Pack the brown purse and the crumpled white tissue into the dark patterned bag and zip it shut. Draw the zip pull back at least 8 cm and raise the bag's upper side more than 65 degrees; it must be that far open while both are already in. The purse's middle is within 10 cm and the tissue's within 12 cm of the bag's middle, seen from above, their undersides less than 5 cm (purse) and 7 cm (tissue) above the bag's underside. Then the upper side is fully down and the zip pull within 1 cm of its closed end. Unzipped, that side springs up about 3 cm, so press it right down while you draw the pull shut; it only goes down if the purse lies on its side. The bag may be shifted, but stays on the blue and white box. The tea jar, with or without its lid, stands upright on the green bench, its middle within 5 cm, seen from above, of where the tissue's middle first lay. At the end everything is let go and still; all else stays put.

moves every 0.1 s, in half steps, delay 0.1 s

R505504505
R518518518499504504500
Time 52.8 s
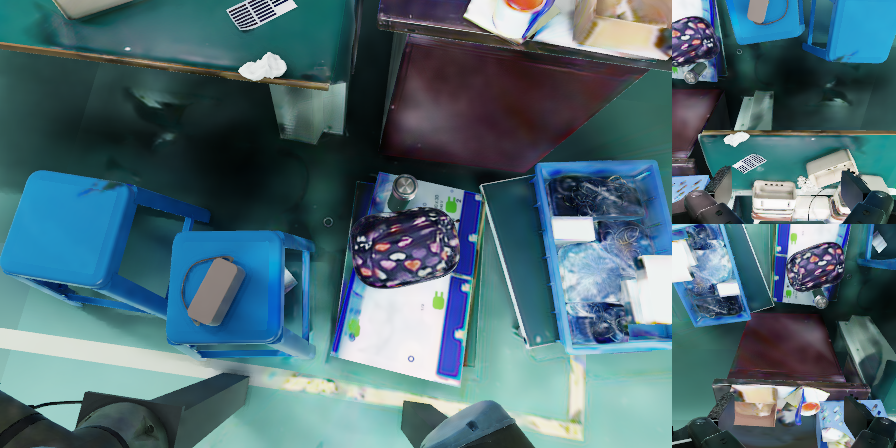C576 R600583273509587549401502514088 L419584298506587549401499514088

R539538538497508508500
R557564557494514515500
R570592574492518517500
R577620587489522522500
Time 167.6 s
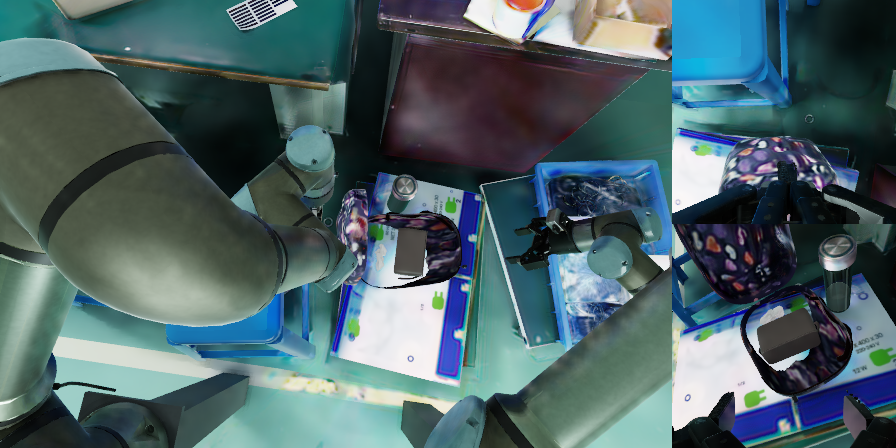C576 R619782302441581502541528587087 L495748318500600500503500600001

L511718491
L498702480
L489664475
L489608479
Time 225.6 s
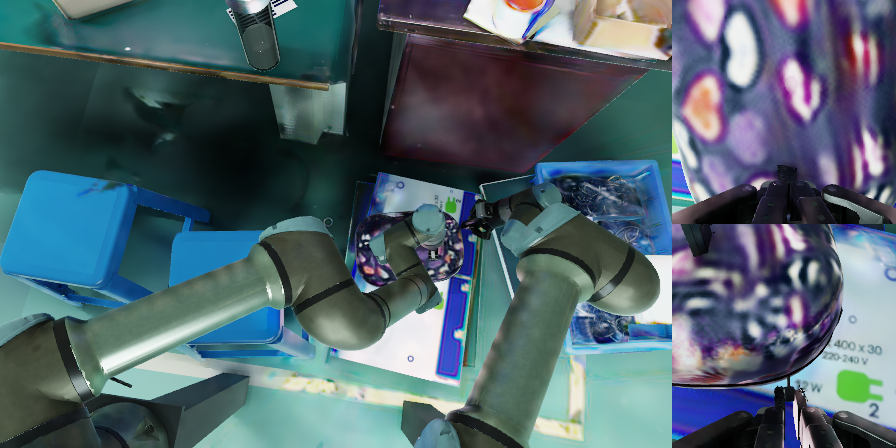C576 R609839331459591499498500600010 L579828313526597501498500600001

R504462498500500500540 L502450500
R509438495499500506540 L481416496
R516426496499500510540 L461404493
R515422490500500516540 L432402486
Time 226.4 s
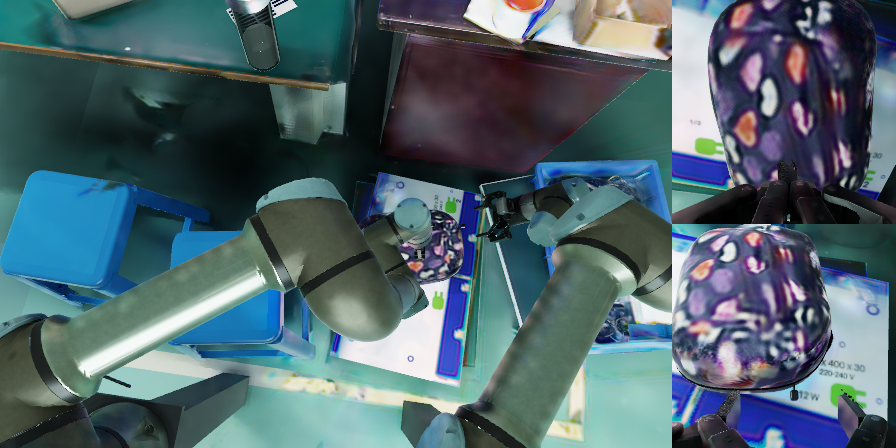C576 R612817328446584498497501600087 L561800308525597501498500600001

R512420486501498522500 L444432491
R509450493499498512500 L471462495
R506478497 L490480499
L504496501
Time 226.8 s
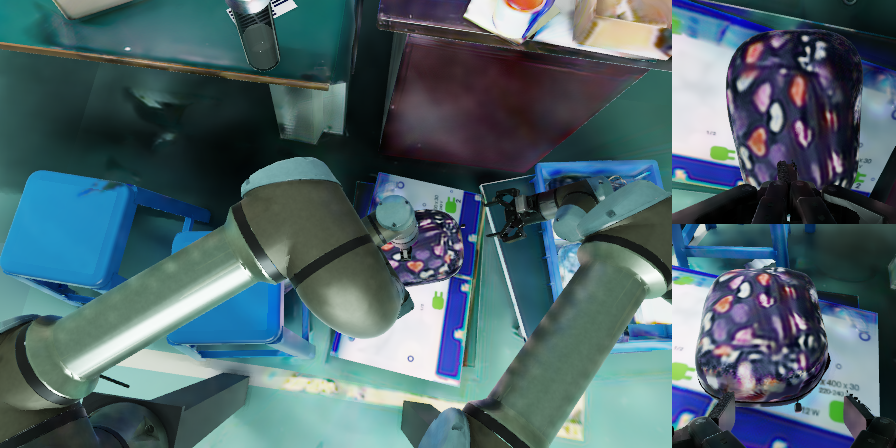C576 R614807326438579497496500600087 L554792307525597501498500600001

L504496501
L504496501
L504496501
L504498501
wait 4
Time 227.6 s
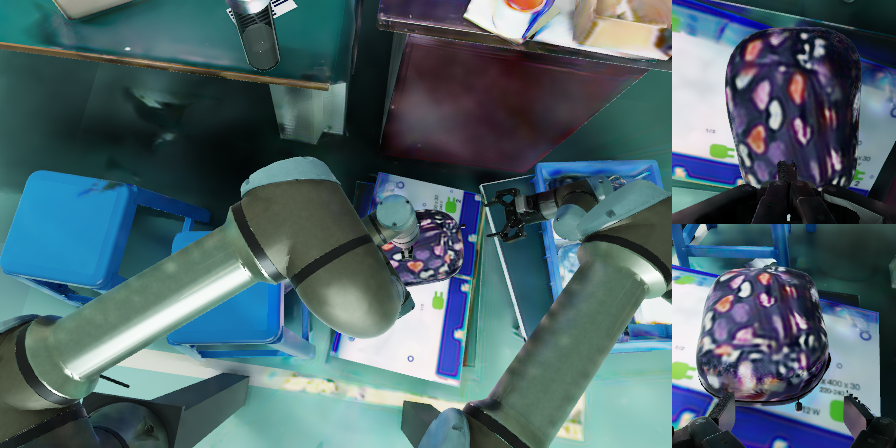C576 R614807326438579497496501600087 L554792307526597501498500600001

hold
hold
hold
hold
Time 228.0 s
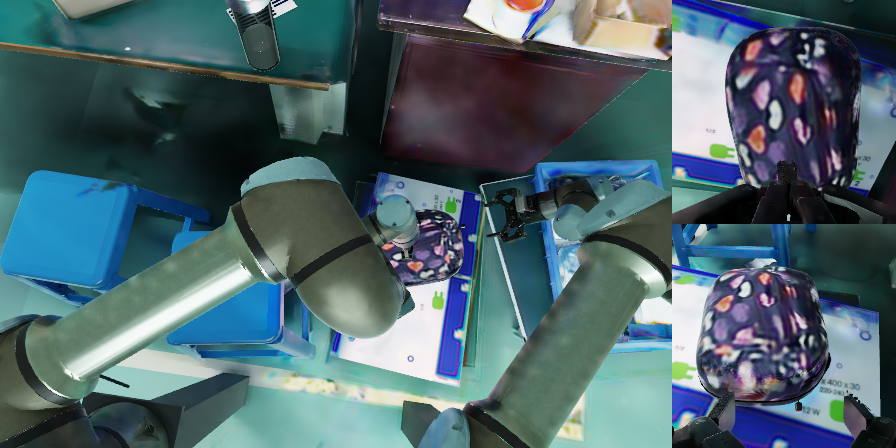C576 R614807326438579497496501600087 L554792307526597501498500600001

hold
hold
hold
hold
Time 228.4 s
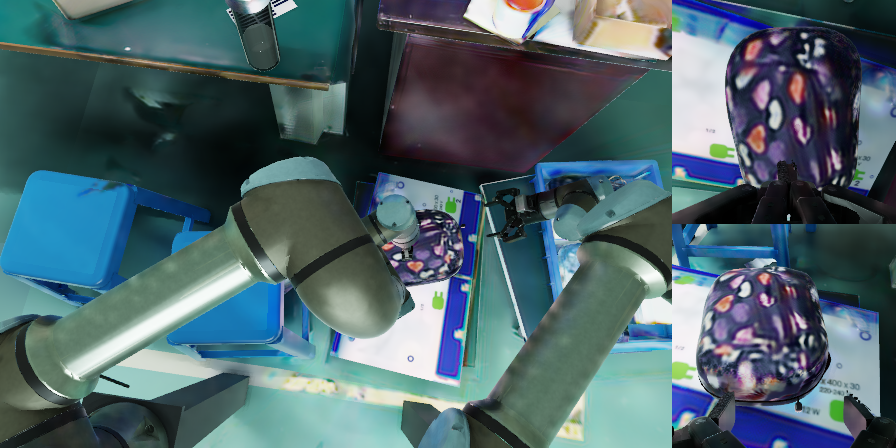C576 R614807326438579497496501600087 L554792307526597501498500600001

hold
hold
hold
hold
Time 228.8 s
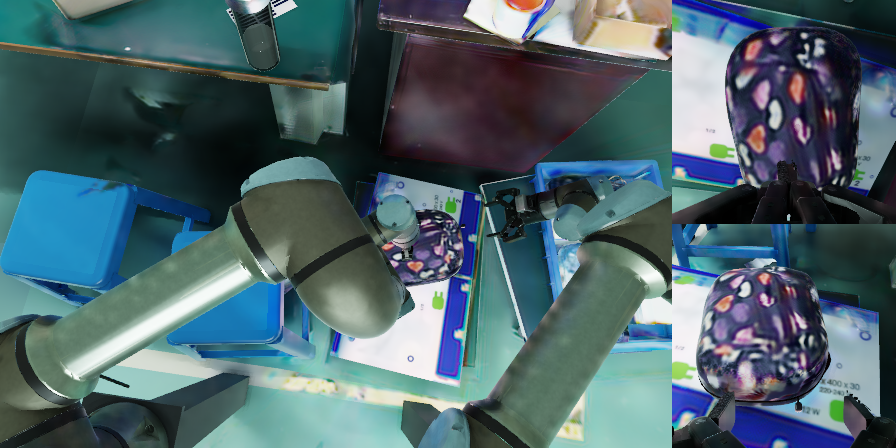C576 R614807326438579497496501600087 L554792307526597501498500600001

done
